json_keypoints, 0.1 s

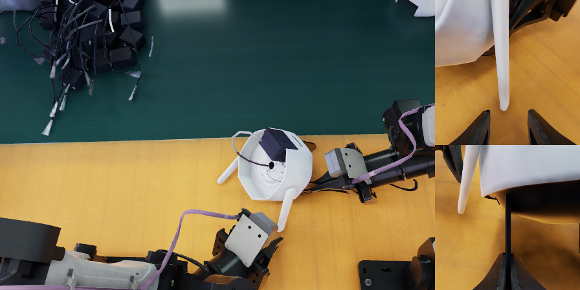R 164 -125 41, -15 89 -44, 99 17 1, 3. L 71 -33 49, 55 -65 -53, -65 -73 21, 29. Camera -12 -15 690, 37 11 -92, 2 -99 -11
{"right": {"points": [182.2, -230.9, 93.1, 152.7, -126.5, 40.5, 175.3, -122.6, 40.6]}, "left": {"points": [5.0, 44.3, 112.1, 55.2, -51.2, 53.9, 87.5, -15.1, 43.7]}}

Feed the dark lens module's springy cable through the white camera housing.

{"right": {"points": [182.2, -230.9, 93.1, 154.0, -126.3, 40.6, 173.7, -122.8, 40.6]}, "left": {"points": [5.1, 44.5, 111.9, 55.2, -51.1, 53.8, 87.8, -14.7, 43.5]}}
